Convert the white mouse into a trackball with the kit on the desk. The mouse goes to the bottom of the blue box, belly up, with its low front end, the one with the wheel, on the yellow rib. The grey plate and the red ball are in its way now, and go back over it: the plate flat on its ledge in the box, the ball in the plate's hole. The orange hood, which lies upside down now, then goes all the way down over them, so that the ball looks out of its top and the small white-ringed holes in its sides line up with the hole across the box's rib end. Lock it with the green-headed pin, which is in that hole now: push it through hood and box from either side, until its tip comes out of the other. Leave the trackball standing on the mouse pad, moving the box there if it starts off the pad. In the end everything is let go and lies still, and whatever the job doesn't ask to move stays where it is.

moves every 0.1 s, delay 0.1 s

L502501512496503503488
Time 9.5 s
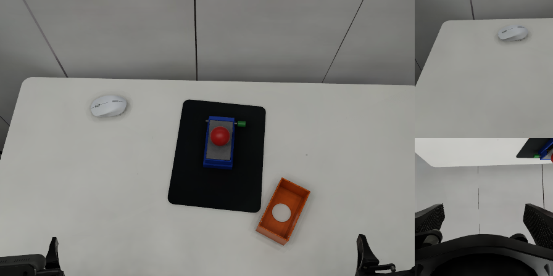C564 R577670284502547588400497504100 L416670282487548587599509510100

L504501524491507505488
L505503541486511509493
L507504552483515511500
L507505559482517513500
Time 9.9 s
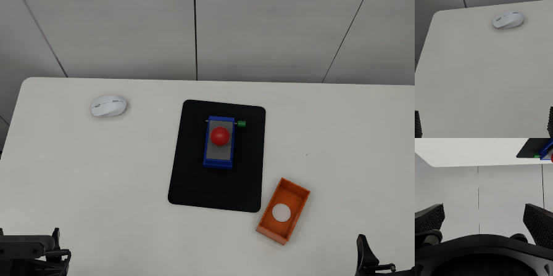C564 R577670284502547588400497504100 L418673291491560579599517498088

L506505562482518514500
L504507566483519514500
L506510568483520512500
L505514570484520512500
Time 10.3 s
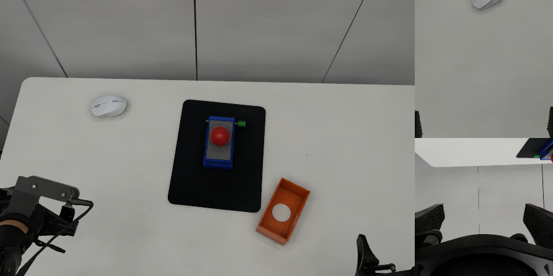C564 R577670284502547588400497504100 L419677310495577564592529473088

L504518572484520513500
L502522574484522514500
L501525575484523514500
L499529575485523514500
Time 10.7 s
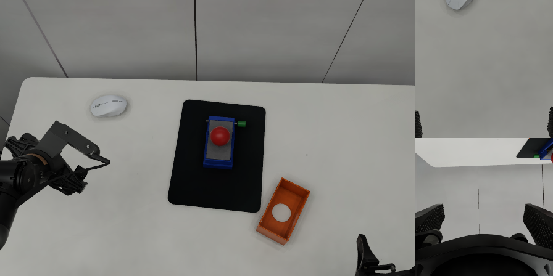C564 R577670284502547588400497504100 L420686333496588547579532447088

L500531575485524513500
L499535572485523513500
L499538569485524513500
L499539565486523512500
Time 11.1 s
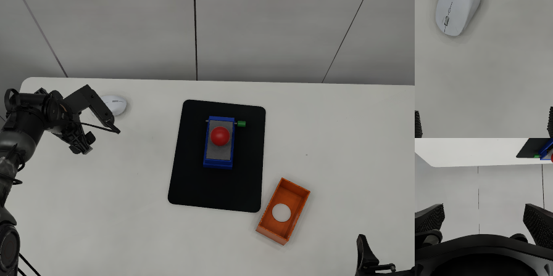C564 R577670284502547588400497504100 L420697358494594534557531424088

L498539562487523512500
L499536554489521511500
L499533547490519510500
L500525534492515508500
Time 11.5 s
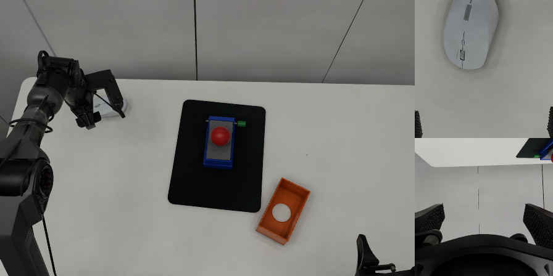C564 R577670284502547588400497504100 L420711378490596525534527410088

L501519524494512507500
L501511513496508505500
L501505507497505503500
L502501503498503502500
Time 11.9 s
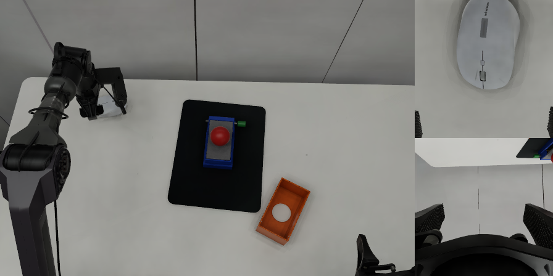C564 R577670284502547588400497504100 L419716385487597522523524406088

L502500501
L502500500
L502500499
L502500499
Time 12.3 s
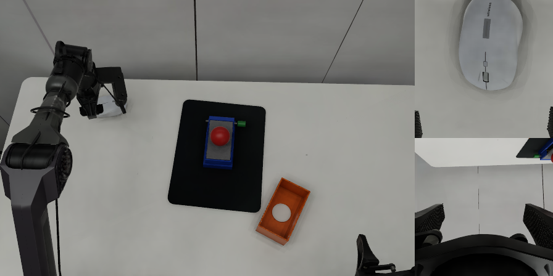C564 R577670284502547588400497504100 L419716385486597521522524406088

L502500499
L502500499
hold
hold
hold
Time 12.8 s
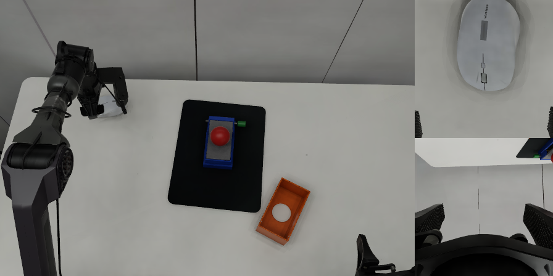C564 R577670284502547588400497504100 L420716385486597521522523405088

hold
L498509504500502500500
L495518508500504499500
L494529511499506499500
L492536513499506499500
L492535514501503499500
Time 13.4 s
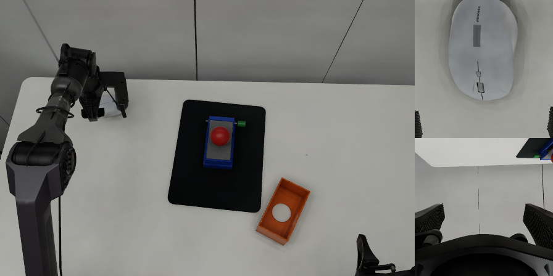C564 R577670284502547588400497504100 L419724386486597518515520403088

L493533513
L495524511503500499500
L496517510503500499500
L497509508503499499500
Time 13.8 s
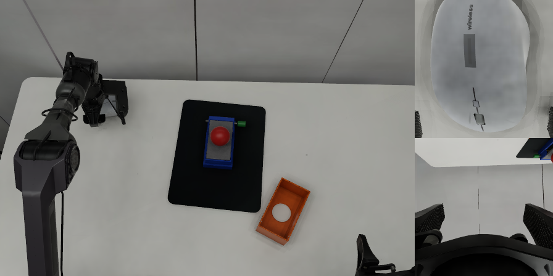C564 R577670284502547588400497504100 L418735388487598517513519403088

L497504507503499499500
L498501506503499499500
L498501505
L497501505
